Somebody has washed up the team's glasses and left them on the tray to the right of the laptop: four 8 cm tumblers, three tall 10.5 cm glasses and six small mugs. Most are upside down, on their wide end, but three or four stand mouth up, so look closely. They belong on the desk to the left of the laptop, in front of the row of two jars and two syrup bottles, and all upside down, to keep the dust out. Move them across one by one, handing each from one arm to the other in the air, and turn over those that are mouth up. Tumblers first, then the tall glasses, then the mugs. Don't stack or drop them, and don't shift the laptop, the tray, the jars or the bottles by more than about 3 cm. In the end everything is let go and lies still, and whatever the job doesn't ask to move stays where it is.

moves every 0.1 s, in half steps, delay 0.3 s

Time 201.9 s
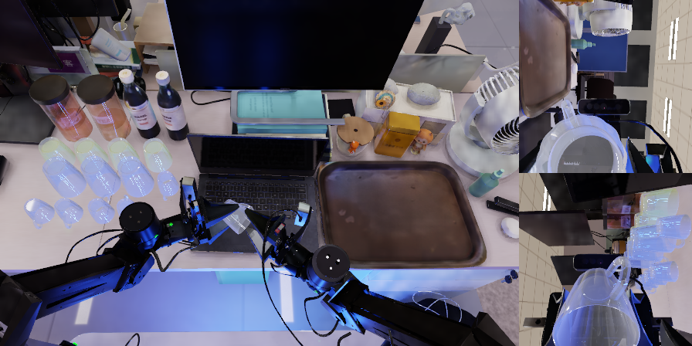C559 R497665319424502564501600498087 L492667324595503531503400503047

R533512483499502486500 L448528509513486531490
R534516487501500480500 L456534513513486534490
R530516489501500477500 L459534518513484537490
R528520492500500474500 L459530521513484537490
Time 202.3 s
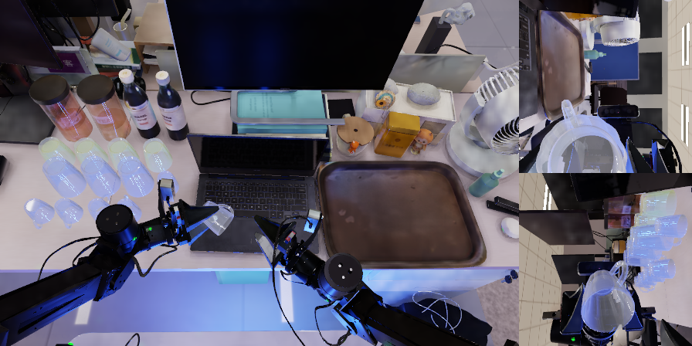C559 R502665315424502565502600499087 L482668324592510537513401497047

R526518493499500473500 L461526522513484537490
R524514496500500474500 L462526523513486537490
R523512498500500474500 L462524523513486537490
R523512498502500473500 L462522523513486537490
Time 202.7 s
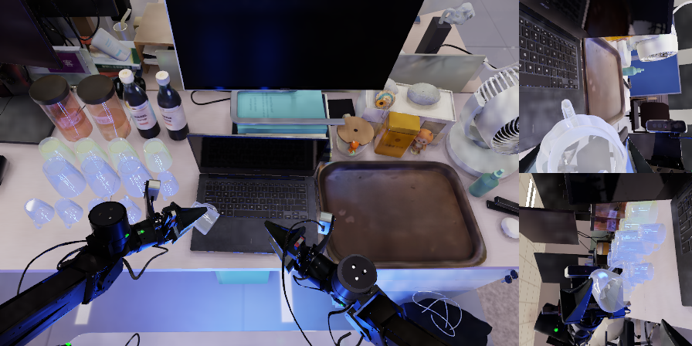C559 R509666313425511566515599501087 L474674327583527548536407491047

R523510498502498473500 L462520523513486537490
R521510499500498474500 L462518523515486538490
R521510499500500474500 L462518523513486537490
R523508498500500474500 L462516523512486539490
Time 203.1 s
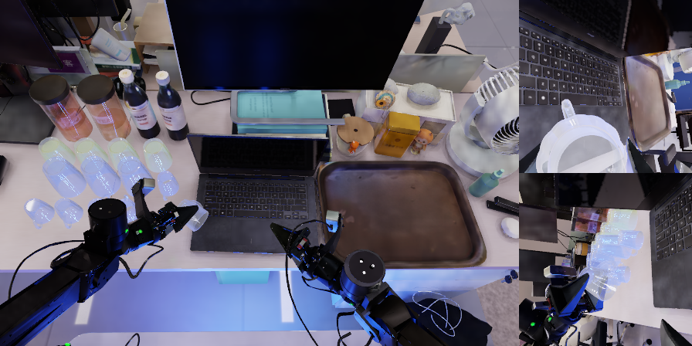C559 R513667313428521566530595503087 L467679331570542557558419489047

R524508499500500474500 L462516523512486539490
R524508499500500474500 L461516522512486539490
R523508498500500474500 L460518524512486539490
R524506499502500476500 L460516524512486539490
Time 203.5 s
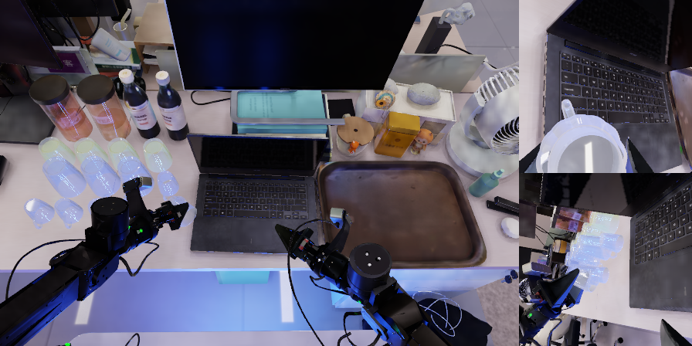C559 R517667313431530566545589505087 L459683335553552567577437489047

R526506500502500476500 L461514525512486539490
R526506500500500474500 L461514525512484539490
R527506499502500473500 L461514525512484539490
R528506500502500473500 L460514526513484537490
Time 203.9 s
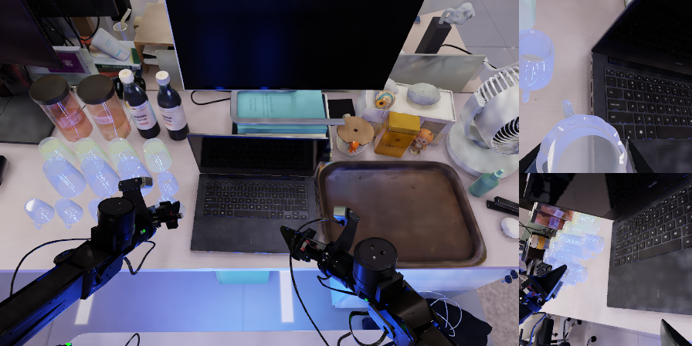C559 R521668313436539566557582507087 L452687339533558574591458492047

R528506500500500474500 L458522525513484537490
R527504499500500474500 L460532524512486536490
R527506499500500474500 L469540521510488529490
R528506500500502474500 L479544519509490520490
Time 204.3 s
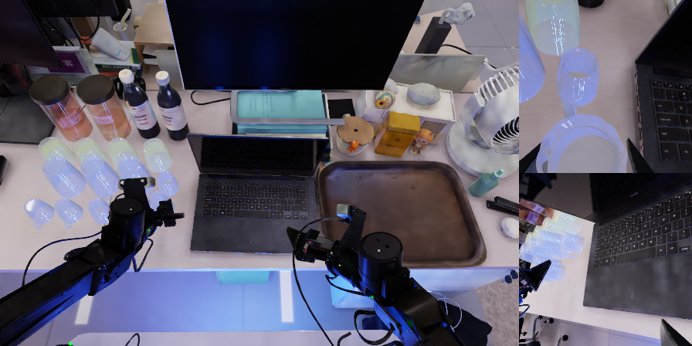C559 R526668313442547567569572509087 L445691343512559580598482498047

R528506500500502474500 L488538511507494511490
R530504499500500474500 L494532508506496502490
R530504499500500474500 L498520506
R530504499500500474500 L499514504
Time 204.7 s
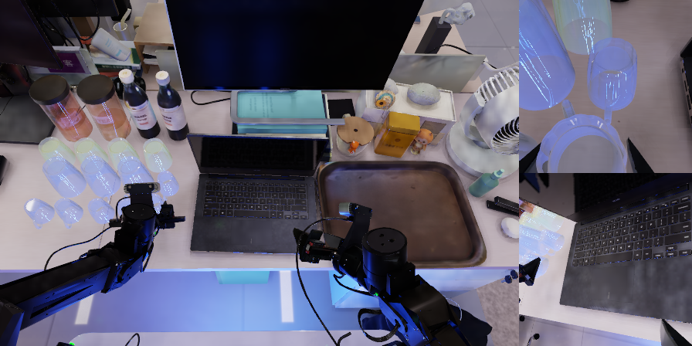C559 R530668313450554567579560510087 L440700346497557582600500503047

R530506499499500473500 L497504503503498500518
R530504499499500473500 L497500503503498500518
R530504499500500474500 L497498500503498500515
R530504499499500476500 L496502499
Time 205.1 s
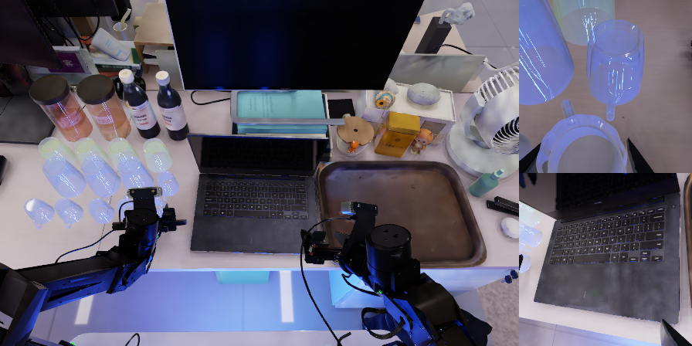C559 R535668313458560568587547512087 L440705346497556583600501503047

R527504499501500477500 L496496483
R525502498499500479500 L499484470
R523502498498502480500 L499472455
R523502498500502482500 L498468446
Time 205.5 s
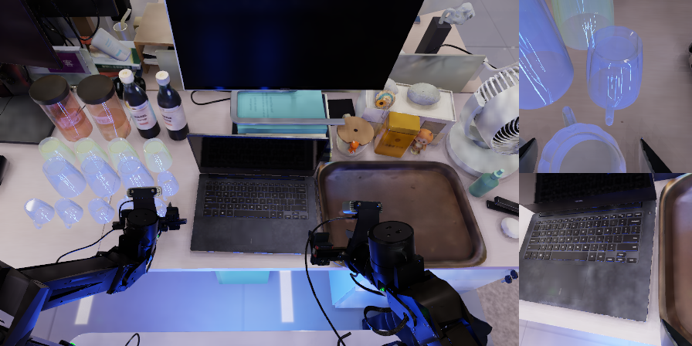C559 R540668313466565568593534514087 L440704346497554584600500504063

R523502498500502484500 L495466441
R520502498499500486500 L491466438
R517500498500500487500 L485470443496498502500
R515502497499502489500 L478474451499498502500
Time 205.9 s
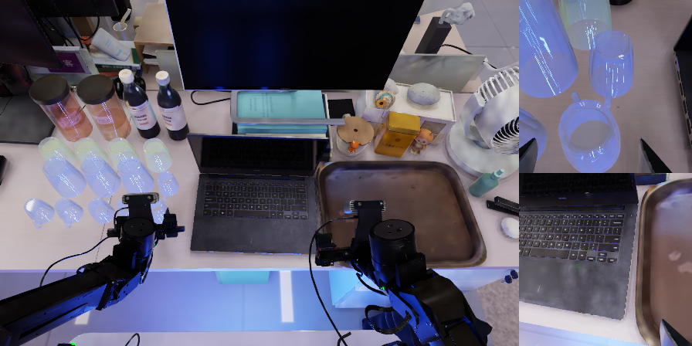C559 R543668313474568568596523514087 L441696339498553585600500503063

R514502499499502489500 L478478458500500503500
R514500499498502490500 L478480466
R514500499498502490500 L483486473499500502525
R513500497498502490500 L485490477500500503525
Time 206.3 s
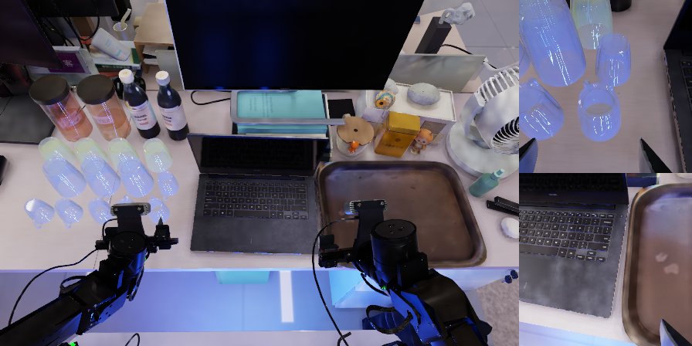C559 R546668313478569569598516515087 L439688329498551586600500502063

R513502497499502492500 L487492481500500503513
R513502497499502492500 L487494484
R513502497499500492500 L489496485
R514502499498500490500 L490498487499500502500
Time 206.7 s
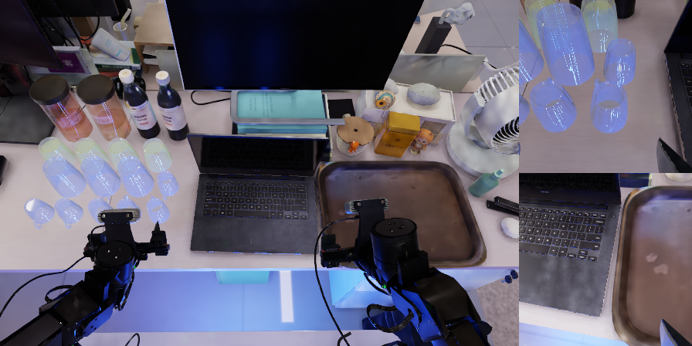C559 R547667313482571568598511515087 L437684325499550587600499502086

R514500499498502490500 L491494490
R513500497499502492500 L492494491500500503500
R513502497499502492500 L493496489
R513502497499502492500 L493496489500500503500
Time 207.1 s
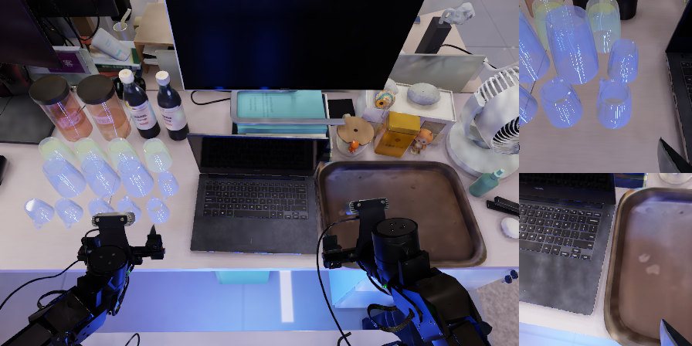C559 R549667313484571569598506516087 L435682323499549587600500501087

R510502498498502493500 L494498492
R507502498 L495500496
R504502498 L497506497
R504502498 L497504497
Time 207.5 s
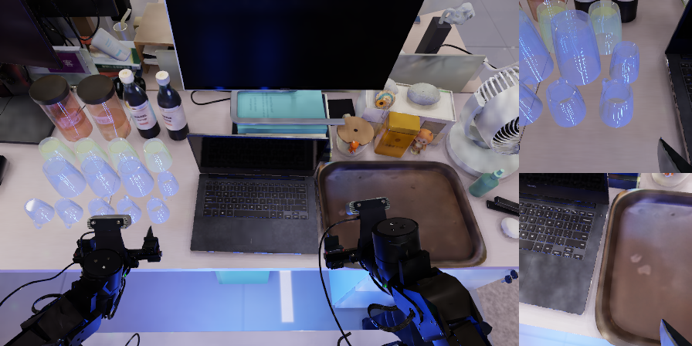C559 R550667313487571569599502516087 L434680321499548588600500501087

R504500498 L497504497
R504500498 L498504499
R504502498
hold
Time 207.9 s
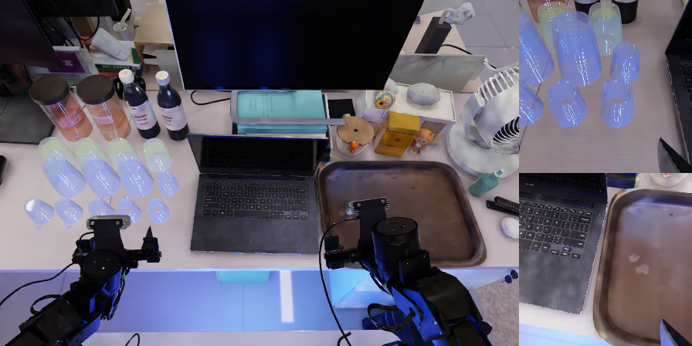C559 R551667313488572569599501516087 L434680321499548588600500501087

hold
hold
hold
hold
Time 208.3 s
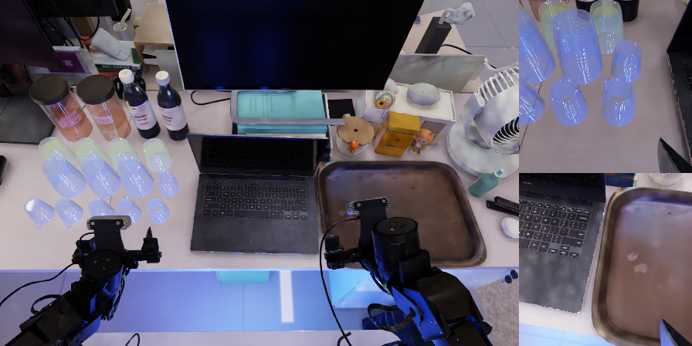C559 R551667313489572568599500516087 L434681321498548588600501501087

hold
hold
hold
hold
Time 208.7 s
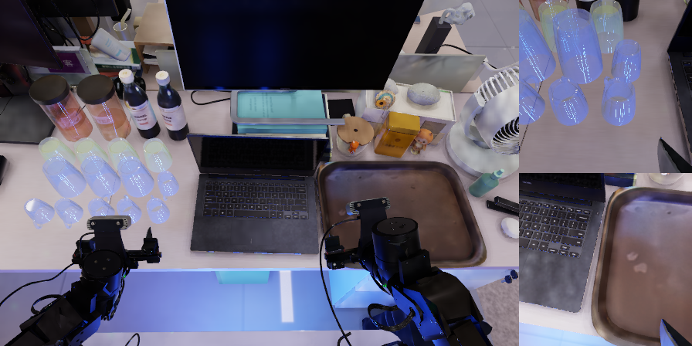C559 R551667313489572568599500516087 L434681321498548587600501501087

hold
hold
hold
hold
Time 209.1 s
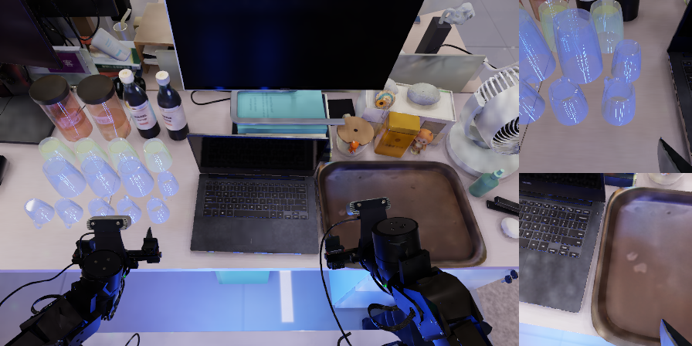C559 R551667313489572568599500516087 L434681321498548587600501501087

done
